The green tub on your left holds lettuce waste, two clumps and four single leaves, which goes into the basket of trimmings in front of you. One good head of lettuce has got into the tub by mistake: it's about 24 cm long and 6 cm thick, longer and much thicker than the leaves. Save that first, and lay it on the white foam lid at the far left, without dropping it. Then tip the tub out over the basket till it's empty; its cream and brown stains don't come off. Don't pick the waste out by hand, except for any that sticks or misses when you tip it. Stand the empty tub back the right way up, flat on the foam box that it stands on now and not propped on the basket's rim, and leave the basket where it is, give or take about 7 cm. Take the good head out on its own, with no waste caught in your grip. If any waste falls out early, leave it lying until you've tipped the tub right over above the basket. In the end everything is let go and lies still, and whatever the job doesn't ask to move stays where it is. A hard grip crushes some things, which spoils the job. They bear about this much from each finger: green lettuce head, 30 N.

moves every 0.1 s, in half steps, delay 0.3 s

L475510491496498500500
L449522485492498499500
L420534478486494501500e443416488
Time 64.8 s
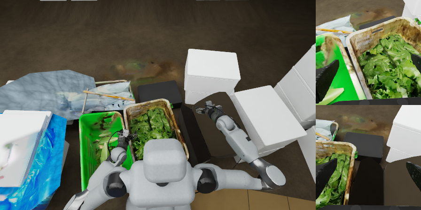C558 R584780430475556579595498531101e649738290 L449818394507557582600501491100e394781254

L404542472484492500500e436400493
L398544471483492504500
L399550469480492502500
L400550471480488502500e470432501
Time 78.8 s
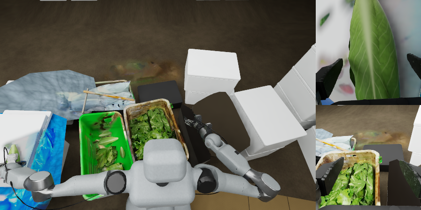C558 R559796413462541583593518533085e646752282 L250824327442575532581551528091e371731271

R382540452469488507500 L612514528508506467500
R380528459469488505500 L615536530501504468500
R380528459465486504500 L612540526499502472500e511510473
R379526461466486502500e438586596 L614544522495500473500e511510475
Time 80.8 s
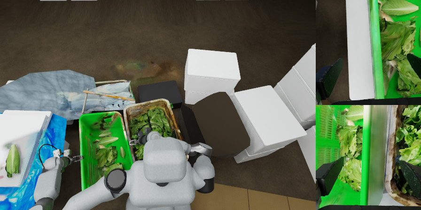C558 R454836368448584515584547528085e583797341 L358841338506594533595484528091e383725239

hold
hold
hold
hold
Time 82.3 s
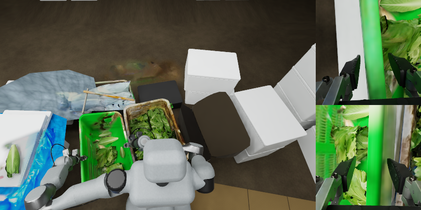C558 R439857371448584516584547528050e570799342 L359863348508594534595482526040e374728258

L496500498
L496500498
L496500498
hold
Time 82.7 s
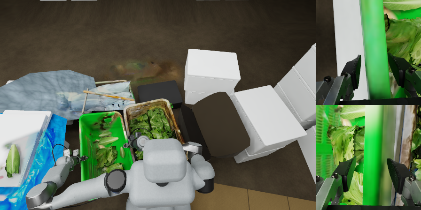C558 R439859371448584516584546528050e569799343 L359865347508594534595482526040e373729261

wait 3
R500500500500500500491 L500502500500500500494
R500500500500500500491 L500502502500500500494
R500500500500500500494 L502504502500500500495
L502504504
Re503490514 L500504502
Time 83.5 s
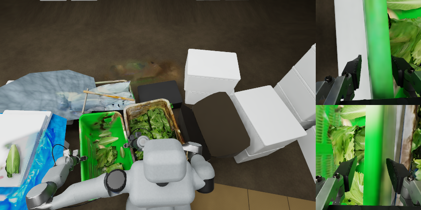C558 R439859371448584516584547528043e569799343 L359865347508594533595482526035e373729261

Re502488516 L500504502
R504502502 L500504502
R504502500 L500504502
L500504502
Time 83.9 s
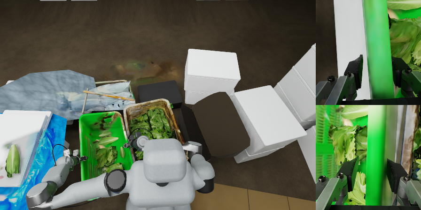C558 R438858371448584516584547528042e569798344 L359866347508594533595482526034e373729262

L500504502
L500504502
Re503488514 L500504502
Re502486516 L500504502
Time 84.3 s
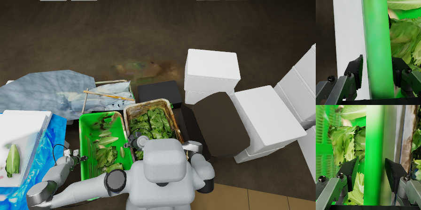C558 R439859371448584516584546528042e569797345 L359866348508594533595482526034e373729262

R500500500 L500500500
R500500500
L500498500
hold
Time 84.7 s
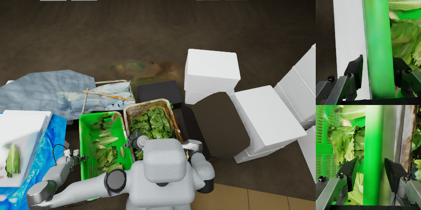C558 R439859371448584516584546528042e570796346 L359866348508594534595482527034e373729263

hold
hold
hold
hold
